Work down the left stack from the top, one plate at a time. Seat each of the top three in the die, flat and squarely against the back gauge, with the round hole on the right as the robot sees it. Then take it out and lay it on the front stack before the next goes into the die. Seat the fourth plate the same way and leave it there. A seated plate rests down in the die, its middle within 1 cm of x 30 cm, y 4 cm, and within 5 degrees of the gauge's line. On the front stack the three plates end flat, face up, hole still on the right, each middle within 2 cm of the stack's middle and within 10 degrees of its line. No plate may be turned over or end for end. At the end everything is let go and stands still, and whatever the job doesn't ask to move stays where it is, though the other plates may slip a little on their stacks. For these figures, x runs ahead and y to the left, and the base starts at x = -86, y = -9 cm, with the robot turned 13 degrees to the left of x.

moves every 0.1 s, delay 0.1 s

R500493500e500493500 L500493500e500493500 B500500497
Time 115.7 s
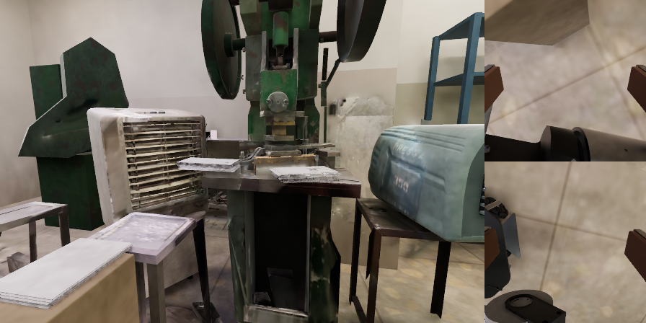C509 R627561292501600499600499500075e691515250 L378562315501596528574518435074e338557321 E500508

R500486500e500486500 L500486500e500486500
R500484500e502481501 L500484500e500484501
R500482500e502480501 L500482500e500482501
R500482500e500481501 L500482500e500482500
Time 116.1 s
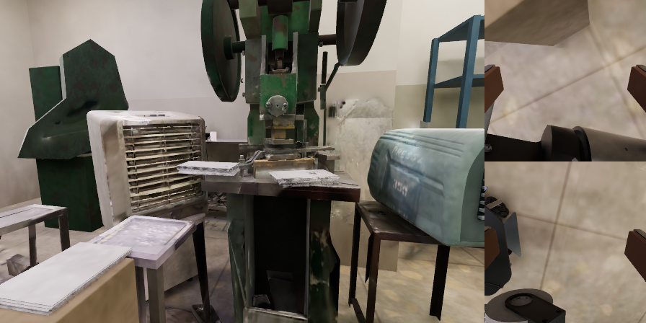C508 R625551302501600499600499501075e689505260 L375551321501596528575518436074e335547327 E500508

R500483501e502480501 L501484500e499483501
R500482501e502479501 L501483500e499482501
R500482500e501481501 L500482500e500482500
R500482500e500482500 L500482500e500482500
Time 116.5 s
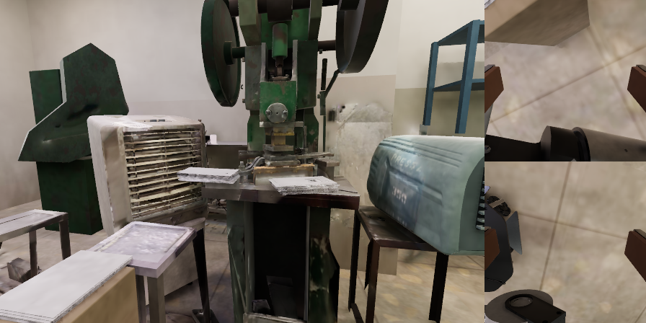C508 R623554296501600499600499501075e687508254 L374555317501596528574518436074e333550322 E500508

R500484500e502481501 L500484500e500483501
R500482500e502480501 L500482500e500482501
R500482500e500481501 L500482500e500482500
R500483500e502480501 L500484500e499483501
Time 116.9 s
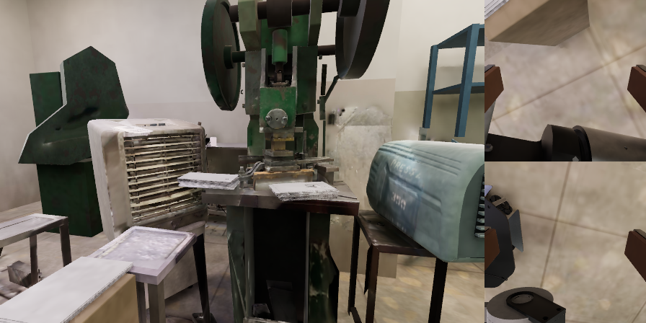C508 R623550292501600499600499500075e686505249 L374551314501596528574518435074e333546319 E500508

R500482500e502479501 L500483500e499482501
R500482500e501481501 L500482500e500482500
R500482500e500482501 L500482500e500482500
R500483501e502481501 L501484500e500483501
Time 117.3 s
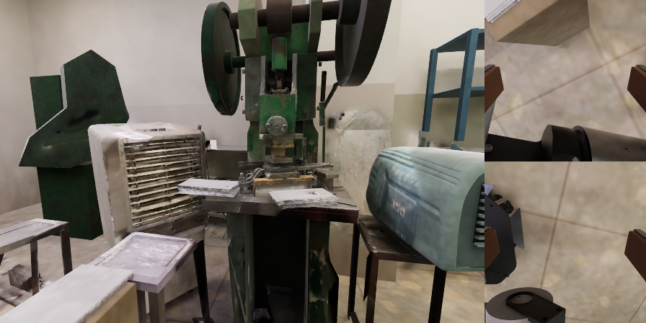C509 R623556297501600499600499501075e687510255 L374556317501596528575518436074e333552322 E500508

R500482500e501479501 L501482500e500481501
R500482500e501481500 L500482500e500482500
R500482500e500482501 L500483500e500483500
R500484500e502481501 L500484499e500483501
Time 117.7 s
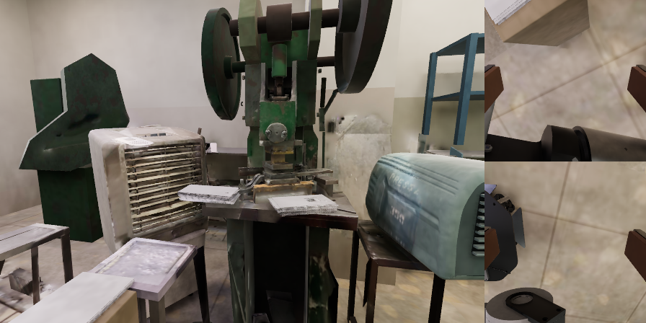C508 R623558299501600499600499500075e686512256 L374559323501596528574518435074e333554328 E500508

R500482500e501480501 L500482500e500481501
R500482500e500481501 L500482500e500482500
R500483501e502480501 L500484500e499483501
R500486501e502484502 L500487500e499486501
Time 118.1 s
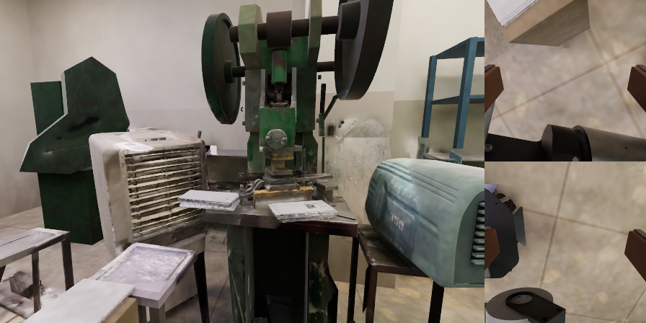C509 R624553298501600499600499501075e688509255 L375554318501596528574518436074e335550323 E500508

R500494500e501493501 L500494500e500493500
Re501497501 Le500498501
Re501497501 Le500499501
Re501497501 Le500499501
Re501497501 Le500499501
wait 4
B503496499
B506492497
B508488496
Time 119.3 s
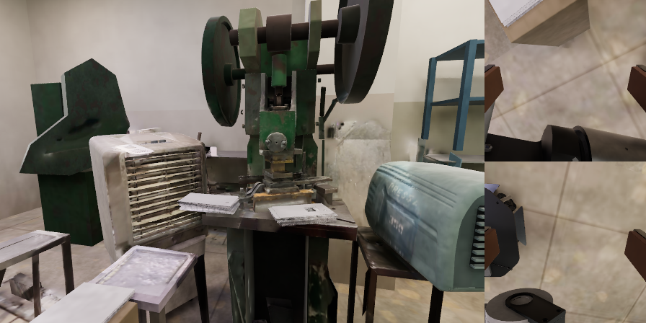C508 R627555299501600499600499500075e691509257 L378556321501596528574518435074e338551327 E500508

B510485495
B511483495
B512483495
B512483495
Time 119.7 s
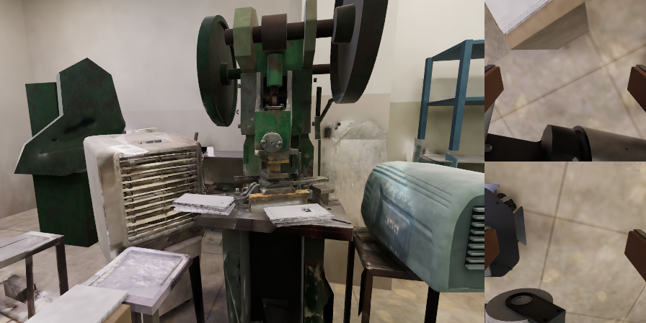C509 R627557294501600499600499499075e690512251 L378558318501596528573518435074e337553324 E500508

B512483495
B512483495
B511483494
B511483494
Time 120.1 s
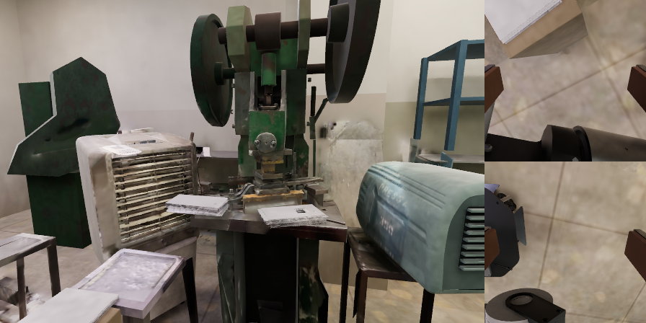C508 R628552300501600499600499502075e692506258 L379553318501596528575518436074e338548323 E500508

B511483494
B512483495
B512483495
B512483495
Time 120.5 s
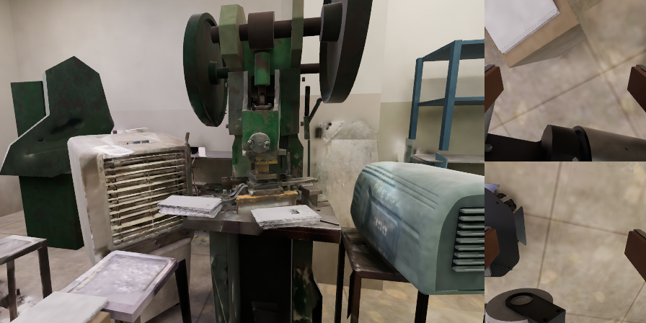C508 R625555296501600499600499500075e689509253 L376556318501596528574518435074e336551324 E500508

B512483495
B512483494
B512483494
B511483495
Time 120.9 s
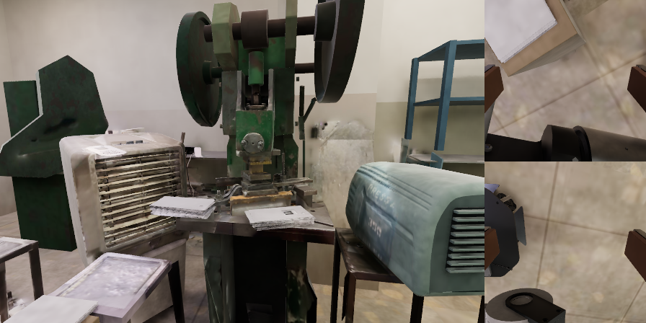C508 R624560297501600499600499500075e687515254 L375561321501596528574518435074e335556326 E500508

B511483495
B511483495
B512483494
B512483494
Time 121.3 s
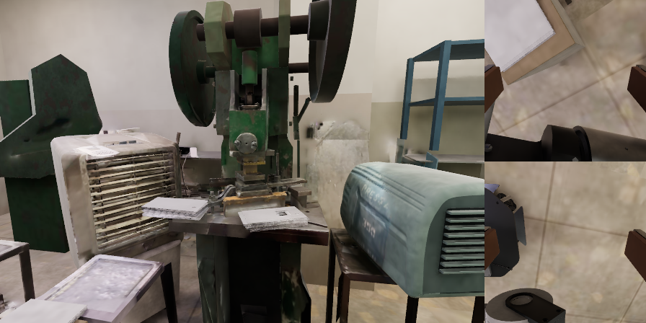C508 R627557296501600499600499500075e690512253 L378558318501596528574518435074e337553324 E500508

B512483495
B512483495
B512483495
B512483494
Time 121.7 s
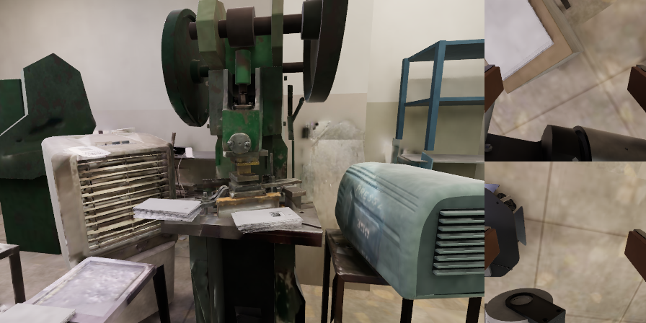C508 R626556297501600499600499500075e690510254 L377556319501596528574518435074e337552325 E500508

B512483494
B511483494
B511483495
B511483495
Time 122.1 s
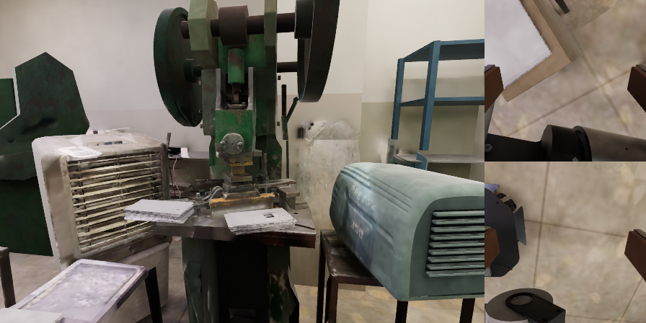C509 R623557298501600499600499500075e686511255 L374558320501596528574518435074e333553326 E500508

B512483495
B512483495
B512483494
B512483494
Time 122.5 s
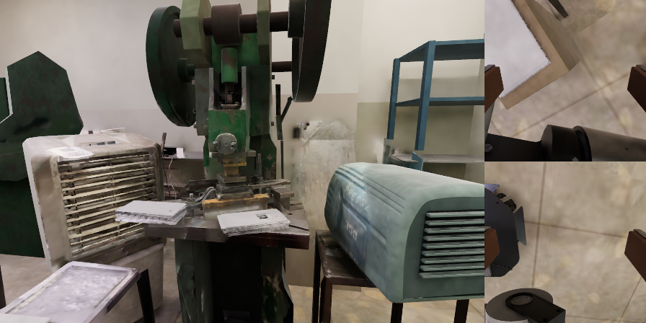C508 R624555300501600499600499500075e687509257 L375556322501596528574518435074e334551328 E500508

B512483495
B512483495
B512483495
B511483494
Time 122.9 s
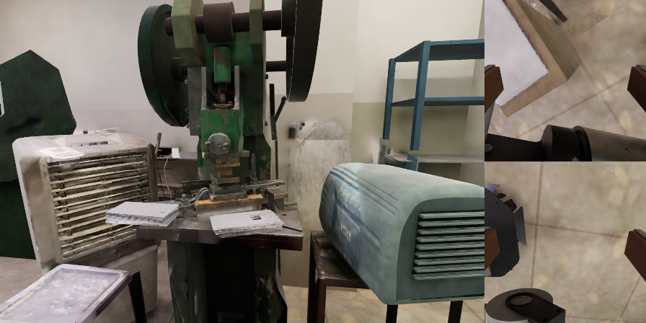C509 R627554298501600499600499500075e690508255 L378555319501596528574518435074e337550324 E500508

B511483494
B511483494
B512483495
B512483495
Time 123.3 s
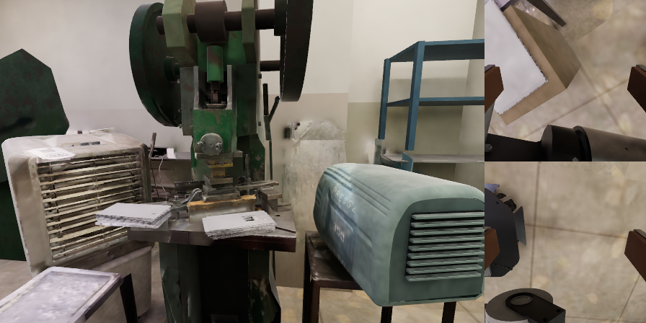C509 R626557294501600499600499498075e689511250 L378558321502596528572518434074e337553328 E500508

B512483495
B512483495
B512483494
B512483494
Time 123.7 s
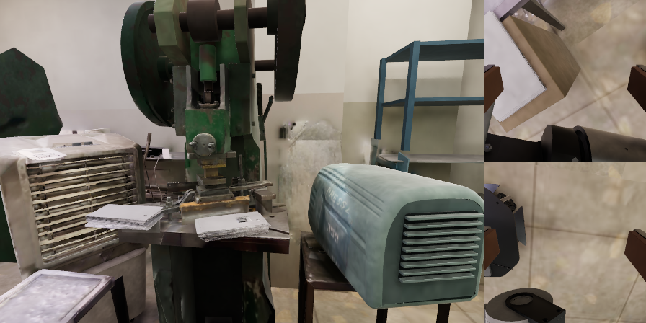C509 R625557298501600499600499501075e688512255 L376558318501596528574518436074e335553324 E500508

B512483495
B512483495
B512483495
B511483494
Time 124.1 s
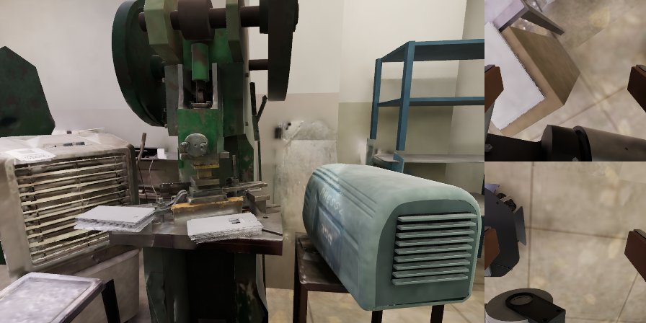C509 R620559293501600499600499500075e684514250 L371560316501596528574518435074e331555322 E500508

B511483494
B511483495
B512483495
B512483495
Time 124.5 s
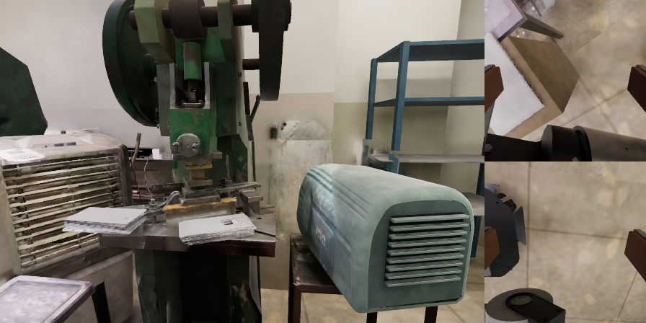C508 R626555297501600499600499500075e689510255 L377556320501596528574518435074e337551326 E500508

B512483495
B509487496
B506491497
B504495498
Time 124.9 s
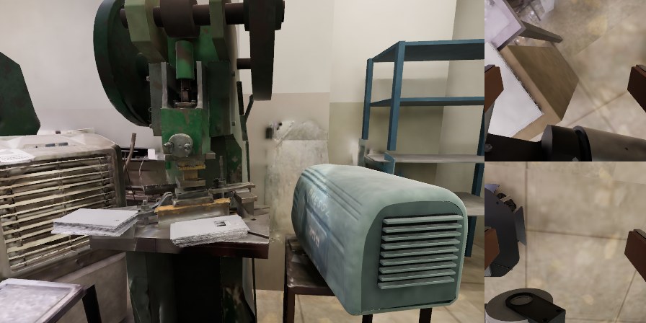C508 R624556295501600499600499500075e687510252 L375557317501596528574518435074e334552322 E500508

hold
hold
E597561
E597561
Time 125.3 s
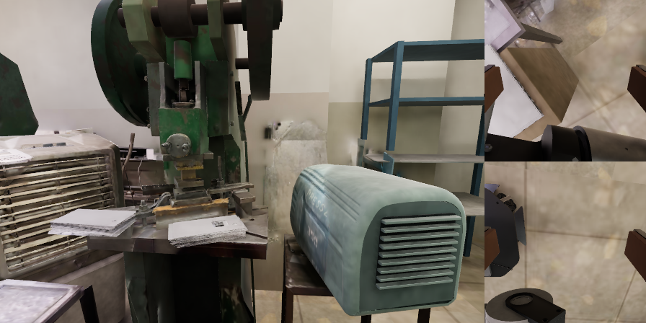C509 R624556295501600499600499501075e688511252 L375557315501596528574518436074e335553321 E505511

E549521
E510502
hold
hold
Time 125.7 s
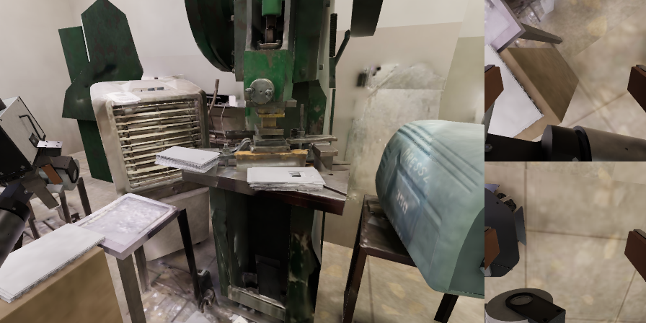C521 R636554251501600499595499468075e682509190 L407555353510596526549518415074e370551371 E519520

L502500499e500499500
L506500499498500499500e498499499
L512501499497501497500e495500499
L518502500496502496500e493501498
L524502503496502495500e492501498
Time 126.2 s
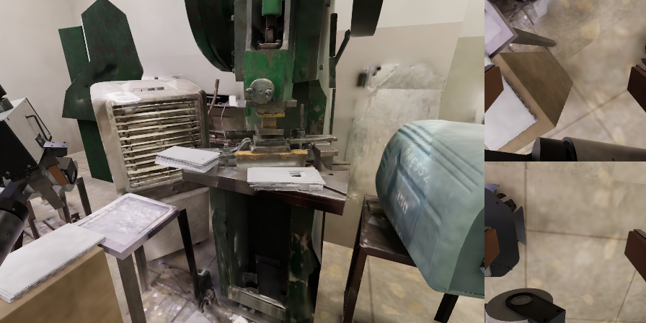C521 R636554251501600499595499468075e682509190 L413556352515597522548512413074e369551370 E519520

L529501506496502493500e490501497
L533500512497502492500e488502496
L536500520499502491500e488503496
L538500528501502489500e486504496
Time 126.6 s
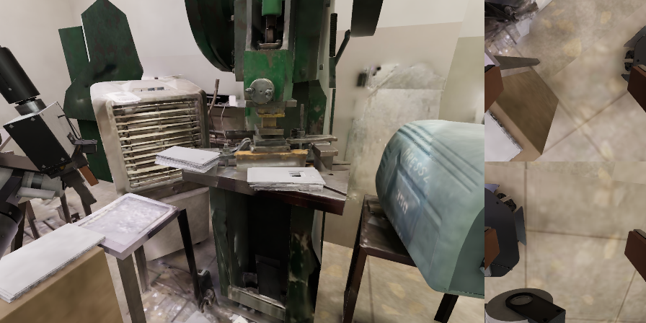C521 R636554251501600499595499468075e682509190 L428556358528594517545502411074e364552369 E519520

L539499537504502489500e485504495
L536499547508503490500e485503494
L532499557512503491500e485504494
L526498565515502493500e485504494
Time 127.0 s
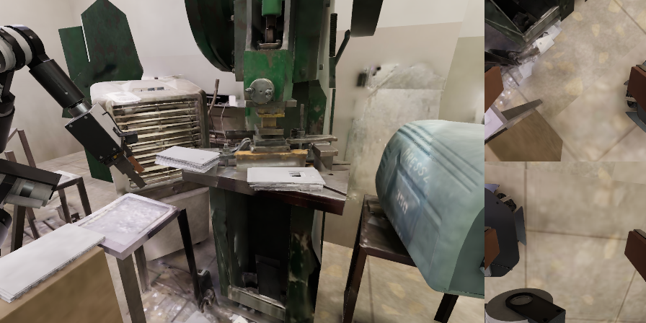C521 R636554251501600499595499468075e682509190 L444556375543587524542505409074e358553367 E519520

L519498571518503495500e485504493
L511499575521503497500e484505493
L503500576524503501500e484505493
L496500574525504505500e486505493
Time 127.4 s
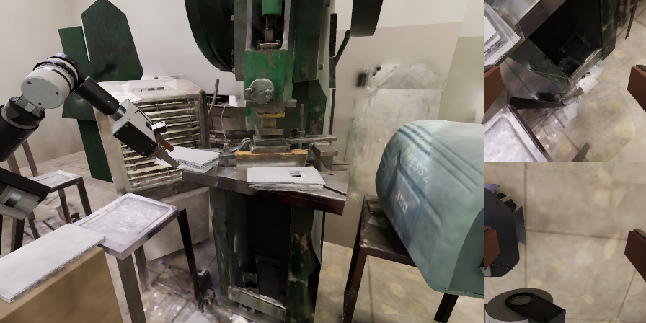C521 R636554251501600499595499468075e682509190 L452554408551572547537531412074e352555364 E519520

L490500570525504507500e486505493
L486501565525505510500e486505493
L483503558525505513500e488504493
L483503551523505514500e489504494
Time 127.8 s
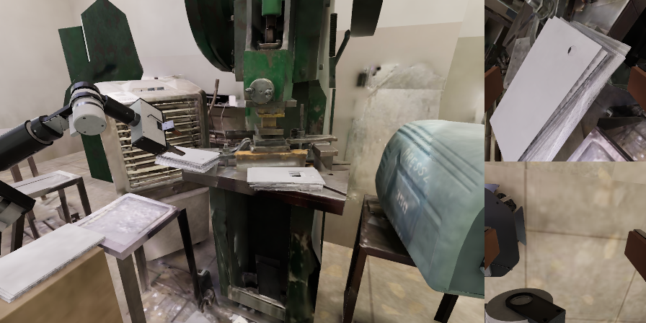C521 R636554251501600499595499468075e682509190 L447554441547552571522572434074e346558361 E519520

L483504544521505515500e491504495
L484505536519505515500e491504495
L486506529516505514500e492503495
L489505523514504513500e493502496
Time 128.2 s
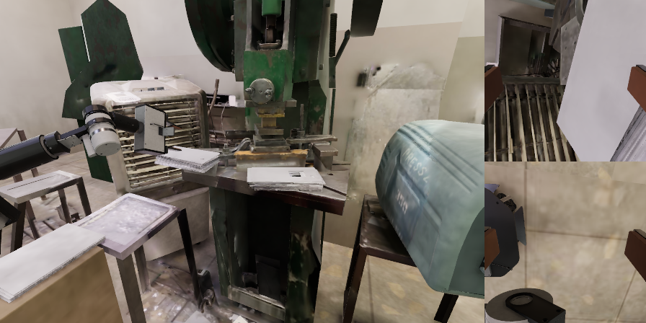C521 R636554251501600499595499468075e682509190 L442555456543540581501589455074e342560359 E519520

L491505516511503511500e495501497
L494504511507503508500e496501498
L497502506504502504500e498501499
L499500502e499500499
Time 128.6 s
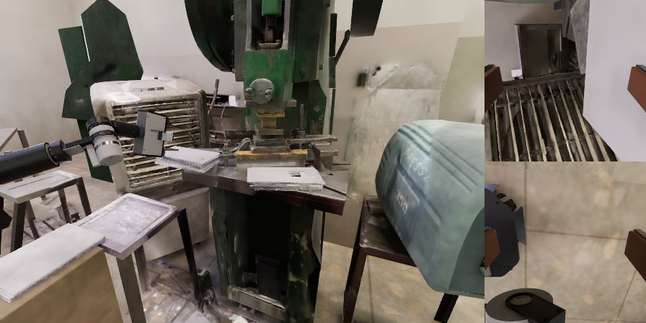C521 R636554251501600499595499468075e682509190 L439557463542534584485594470074e340560358 E519520

hold
hold
hold
hold
L502506506501500500460
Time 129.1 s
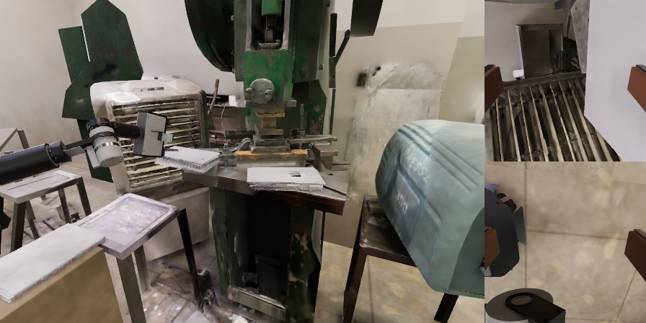C521 R636554251501600499595499468075e682509190 L438557463542534584485594470074e340562358 E519520

L504513512502500500460
L505523515503499500461
L506530516503499499473
L504526509501500500491
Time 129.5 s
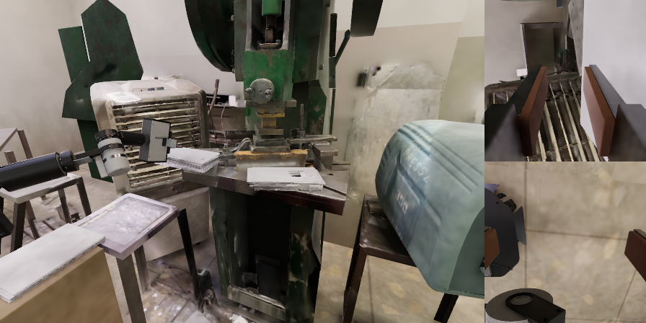C521 R636554251501600499595499468075e682509190 L441566470542529586486596474015e341565359 E519520

L500517502
L500507500
hold
hold
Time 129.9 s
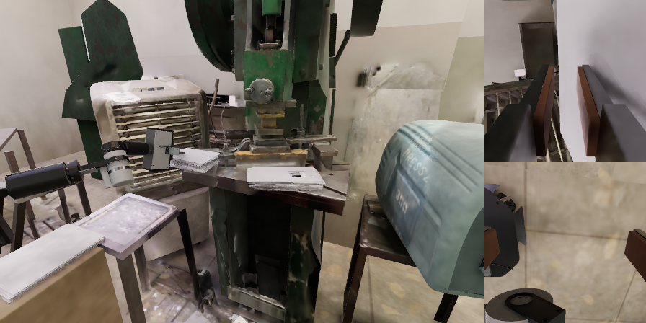C521 R636554251501600499595499468075e682509190 L441570470542530586486596474013e342569359 E519520

hold
L500501500
L500502500
L500500500
hold
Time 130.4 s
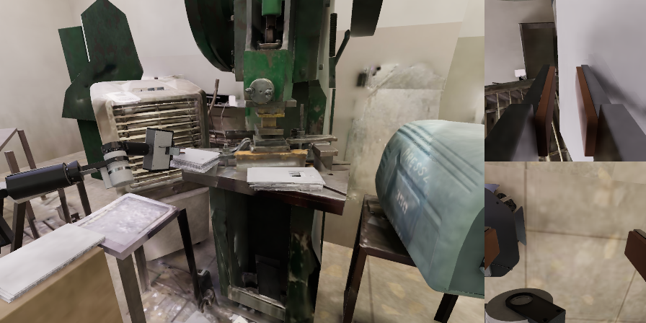C521 R636554251501600499595499468075e682509190 L441570470542529586486596474012e342569359 E519520

hold
L500499500
L500497500
L499498500
L498499497
L497500494
